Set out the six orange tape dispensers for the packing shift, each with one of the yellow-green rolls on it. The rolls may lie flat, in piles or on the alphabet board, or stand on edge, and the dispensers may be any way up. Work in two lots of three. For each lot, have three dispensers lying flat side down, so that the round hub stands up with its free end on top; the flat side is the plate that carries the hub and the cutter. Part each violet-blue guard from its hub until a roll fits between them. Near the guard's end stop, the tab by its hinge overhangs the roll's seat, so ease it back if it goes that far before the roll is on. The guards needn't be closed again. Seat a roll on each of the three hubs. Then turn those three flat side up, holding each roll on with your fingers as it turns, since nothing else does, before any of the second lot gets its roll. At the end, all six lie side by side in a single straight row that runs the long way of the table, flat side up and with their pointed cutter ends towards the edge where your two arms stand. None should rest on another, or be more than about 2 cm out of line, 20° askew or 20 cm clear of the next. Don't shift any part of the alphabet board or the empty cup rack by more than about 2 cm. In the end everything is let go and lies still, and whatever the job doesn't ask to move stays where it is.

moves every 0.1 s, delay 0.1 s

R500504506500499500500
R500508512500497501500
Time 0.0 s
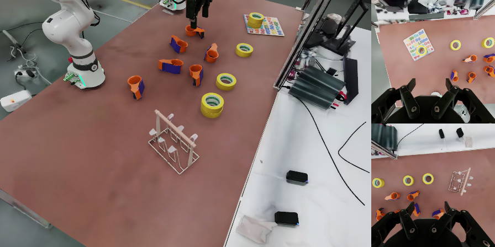C553 R521600439509600498451503413089e404551475 L617583655500600502449502414090e517546707

R499520530499493502500
R499530545499490502500
R497542561498486503500
R493548570497483503500
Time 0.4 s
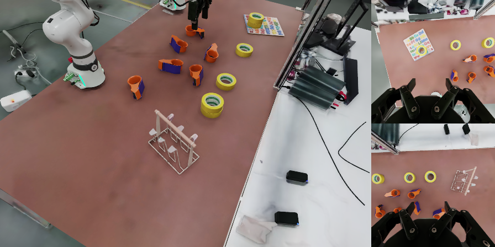C553 R523606448507600500456503410089e404551476 L617583655500600502449502414090e517546707

R489550573497482504500
R486549572496481503500
R486547569496481503495
R486547567496481503495
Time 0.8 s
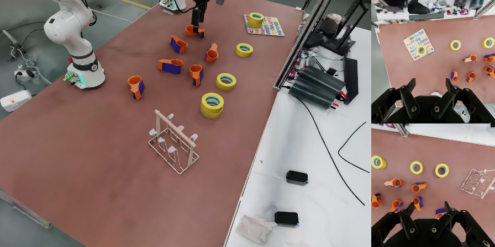C553 R523623473501600501473501404089e404551480 L617583655500600502449502414090e517546707

R488547566497481503488
R491548566497481503493
R495550566497481503487
R498552567498480503494
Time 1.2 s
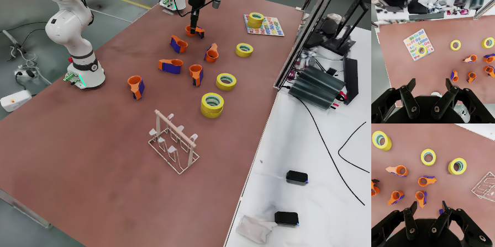C553 R519638496497600500491500400076e406551484 L617583655500600502449502414090e517546707

R501553568499480503487
R502554568499481504493
R503553568500481504487
R505553569500481504493
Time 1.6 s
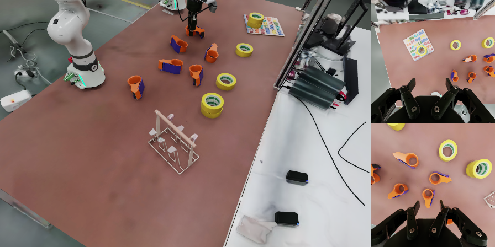C553 R517654519492600499510500401063e413554487 L617583655500600502449502414090e517546707

R508551571501481503487
R510550573501481503493
R511550574502481504487
R511551575502481504493
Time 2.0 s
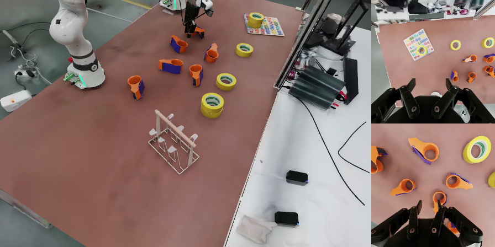C553 R515671542487599498529501404050e425561492 L617583655500600502449502414090e517546707

R512547570502483504492
R513544564502484503500
R512538547502488502500
R510534532502491502500
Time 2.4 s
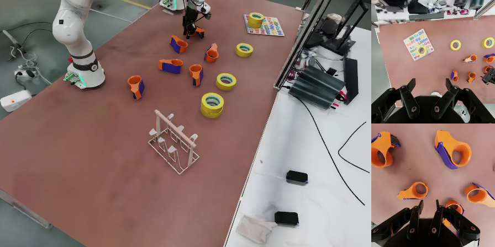C553 R514686563483599497544505410042e437573500 L617583655500600502449502414090e517546707

R509526516501494501500
R509519506501496500500
R509510502
R509503501
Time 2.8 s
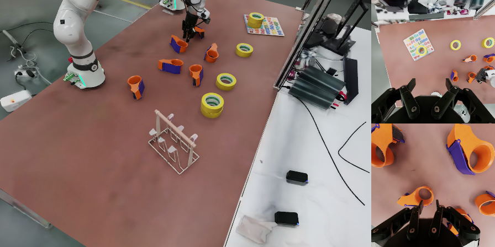C553 R514695569480598497548507413042e443580503 L617583655500600502449502414090e517546707

R509498500
R509497500
R508497500
R508498500
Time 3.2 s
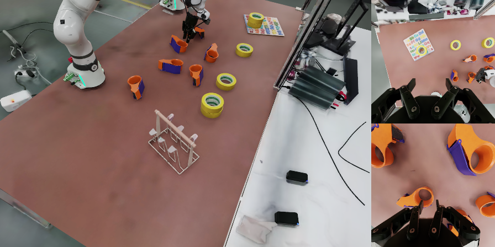C553 R514696569481598498548508413042e443581503 L617583655500600502449502414090e517546707

R507498500
R507498500
R507498500
R507498500
R507498500
R506499500
R504500501
R502501501
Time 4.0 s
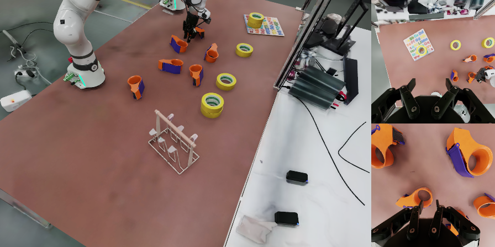C553 R516695568482598497549506413042e443581503 L617583655500600502449502414090e517546707

hold
hold
hold
hold
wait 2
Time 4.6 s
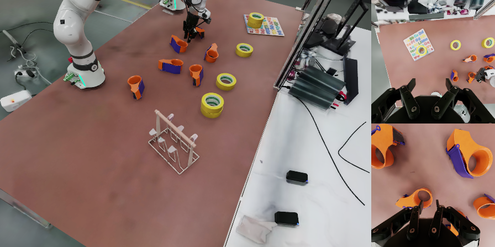C553 R516695569482598497550507414042e443581503 L617583655500600502449502414090e517546707

hold
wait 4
R497509499
R495518499499498501500
R493528498499497501500
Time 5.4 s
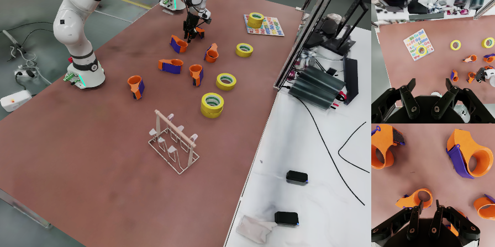C553 R516696569482598497550507414042e444582503 L617583655500600502449502414090e517546707

R492534499499496501500
R491535499499497501500
R490533499499497501500
R492525499498497501500
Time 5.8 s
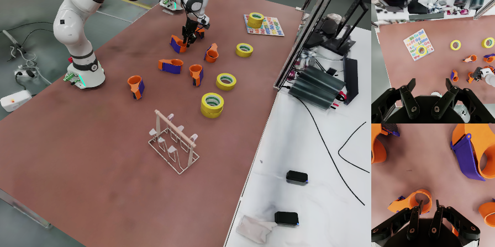C553 R515705568480598496552508415042e446585504 L617583655500600502449502414090e517546707

R494518498498497500500
R497509498
R499503498
R500500498499500499460
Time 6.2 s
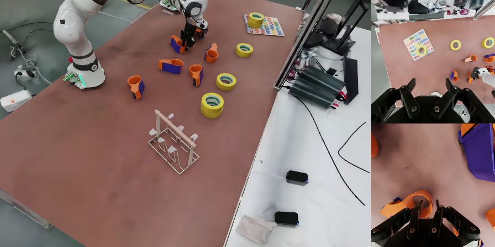C553 R513711568479598495554508416042e448588504 L617583655500600502449502414090e517546707

R500500497499500499460
R500500497499500499460
R500500497499500499478
R500500498499500499491
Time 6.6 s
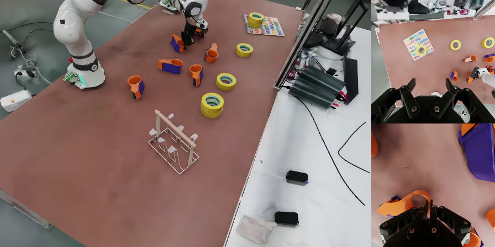C553 R513711568479598495554508417008e448588504 L617583655500600502449502414090e517546707

R500500498499500499492
R500500498499500499492
R500500498
R500500498
R500500498
R499500497
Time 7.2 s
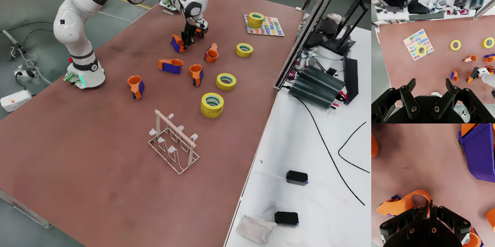C553 R513711569479598495555508417008e448588504 L617583655500600502449502414090e517546707

R499500497
R499500497
R498500497
R498500497
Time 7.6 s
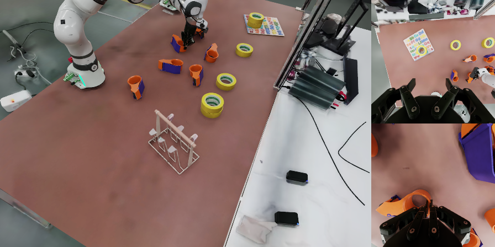C553 R513711569480598495555507417008e447588505 L617583655500600502449502414090e517546707

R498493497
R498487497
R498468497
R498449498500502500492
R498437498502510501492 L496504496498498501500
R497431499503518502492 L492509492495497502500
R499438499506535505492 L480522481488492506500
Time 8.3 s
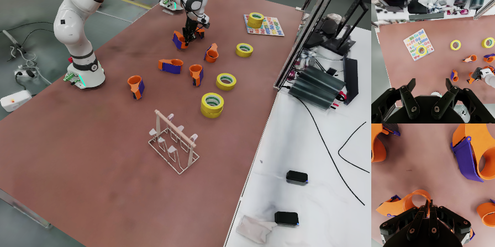C553 R516701568482598495552506415008e445584504 L617584655499600502449501414090e517546707

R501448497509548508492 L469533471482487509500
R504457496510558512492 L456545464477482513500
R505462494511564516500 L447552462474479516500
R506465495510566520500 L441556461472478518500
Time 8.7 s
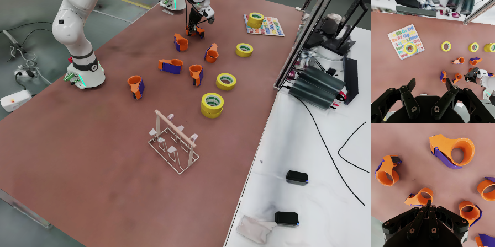C553 R520686569478597513508515402000e442577499 L611594644490598484460481410090e513545708

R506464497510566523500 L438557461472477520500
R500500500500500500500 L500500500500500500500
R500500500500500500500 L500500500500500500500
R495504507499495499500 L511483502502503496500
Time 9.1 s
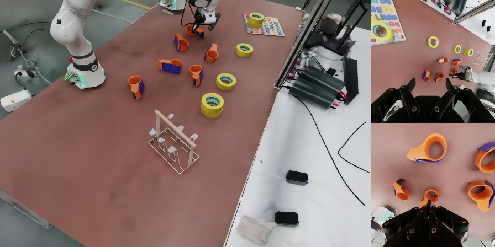C553 R525679566476592531462521410000e441575493 L598608634478590462478458412090e505544712

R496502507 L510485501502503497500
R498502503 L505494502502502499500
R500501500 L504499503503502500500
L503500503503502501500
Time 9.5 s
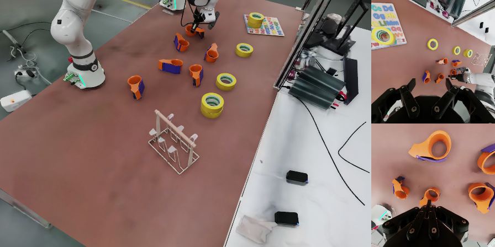C553 R524680567476592530465521409000e441575494 L600604633481591462476459412090e506544712

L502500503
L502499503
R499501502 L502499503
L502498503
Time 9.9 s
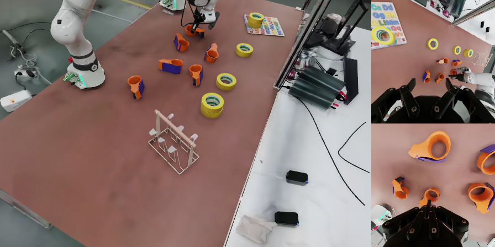C553 R524680567476592530465521409000e441576494 L600605633480591463476459412090e506544711

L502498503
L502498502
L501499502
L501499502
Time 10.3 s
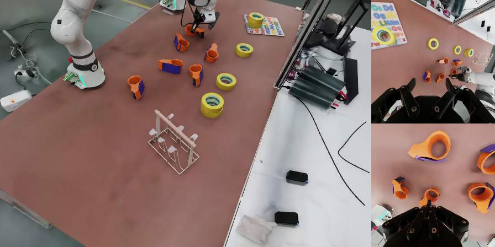C553 R524680567476592530465521409000e441576494 L601605634480591464475460412090e507544711

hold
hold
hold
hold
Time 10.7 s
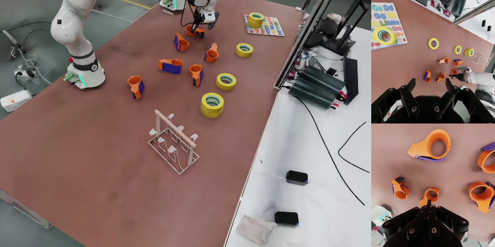C553 R523680568476592530464520409000e441576494 L601605634480591464475460412090e507544711

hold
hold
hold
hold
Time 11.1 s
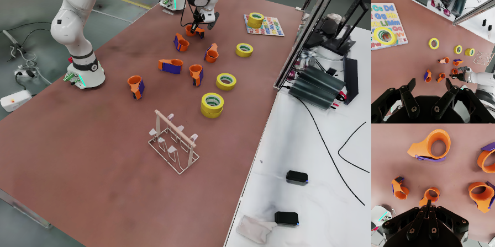C553 R523680568476592530464520409000e441576494 L601604634480591465474461412090e507544711

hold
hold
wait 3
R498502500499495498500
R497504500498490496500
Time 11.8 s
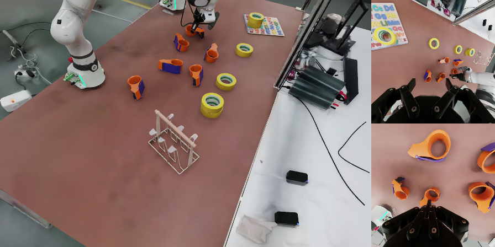C553 R524680568476592530464520409000e442576494 L601604634480591465474461412090e507544711

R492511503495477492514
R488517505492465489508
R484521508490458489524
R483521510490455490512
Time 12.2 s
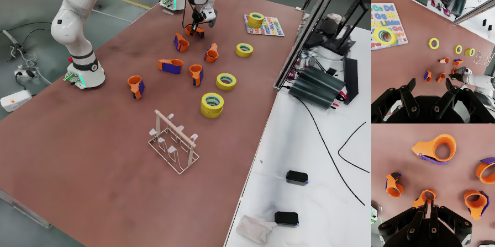C553 R522683567478596518487516402011e442576496 L601604634480591465474461412090e507544711

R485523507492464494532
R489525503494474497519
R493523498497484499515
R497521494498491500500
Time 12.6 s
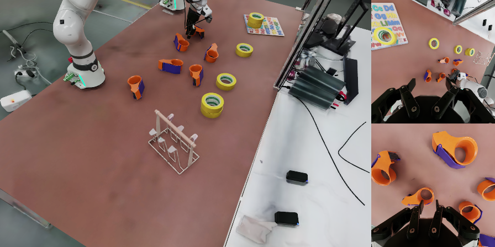C553 R517690571482598503521507403041e442579502 L601604634480591465474461412090e507544711

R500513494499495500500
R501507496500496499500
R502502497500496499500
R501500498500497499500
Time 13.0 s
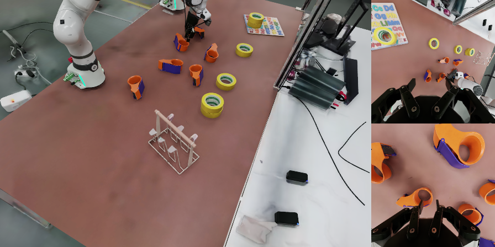C553 R516695570481598501525506403042e443580503 L601604634480591465474461412090e507544711

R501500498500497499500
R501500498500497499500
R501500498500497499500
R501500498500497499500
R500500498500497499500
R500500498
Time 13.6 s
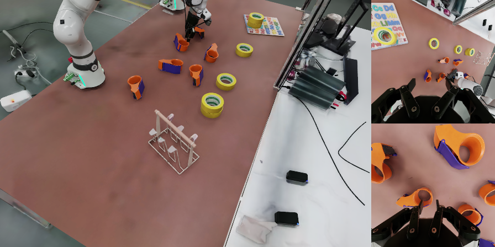C553 R517695570481598502526506404042e443580503 L601604634480591465474461412090e507544711

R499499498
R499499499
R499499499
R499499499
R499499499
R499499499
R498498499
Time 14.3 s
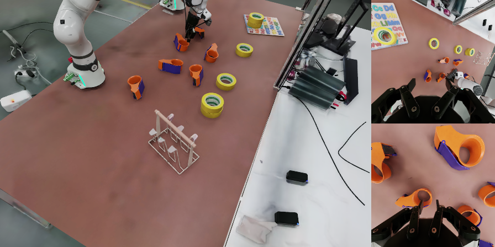C553 R517695570482598501527506404042e443581503 L601604634480591465474461412090e507544711

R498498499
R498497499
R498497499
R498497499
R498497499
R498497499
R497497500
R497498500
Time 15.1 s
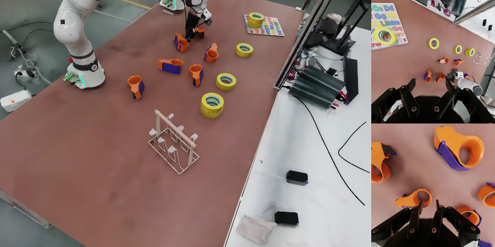C553 R517695570482598501528506404042e443580503 L601604634480591465474461412090e507544711

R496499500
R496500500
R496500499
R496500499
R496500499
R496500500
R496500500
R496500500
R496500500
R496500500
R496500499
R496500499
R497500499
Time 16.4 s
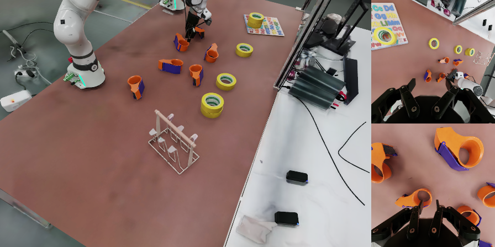C553 R517695570482598501528506404042e443580503 L601604634480591465474461412090e507544711

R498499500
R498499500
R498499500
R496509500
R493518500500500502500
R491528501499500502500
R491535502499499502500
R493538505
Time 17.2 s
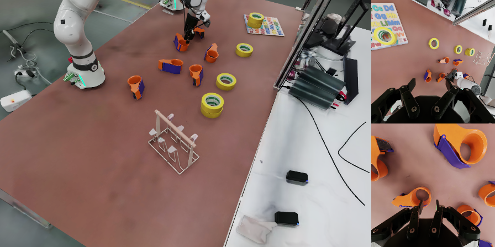C553 R515698569481598499528505404042e443580504 L601604634480591465474461412090e507544711

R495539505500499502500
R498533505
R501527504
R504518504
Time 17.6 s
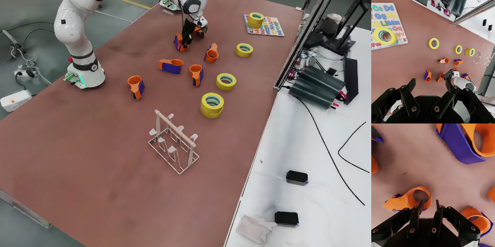C553 R511707569479598499529505404042e444583505 L601604634480591465474461412090e507544711

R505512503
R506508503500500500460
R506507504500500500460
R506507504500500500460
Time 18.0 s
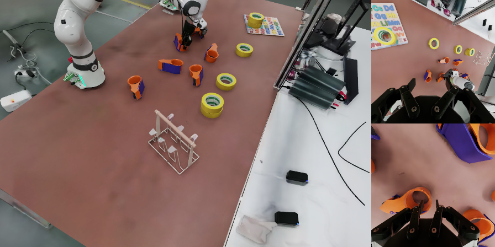C553 R511708569478598499528505404031e445584505 L601604634480591465474461412090e507544711

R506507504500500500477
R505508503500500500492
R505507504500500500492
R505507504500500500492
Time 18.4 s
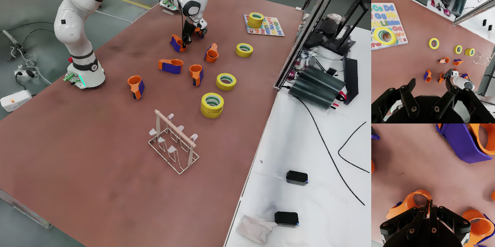C553 R511708569478598499529505404007e445584505 L601604634480591465474461412090e507544711

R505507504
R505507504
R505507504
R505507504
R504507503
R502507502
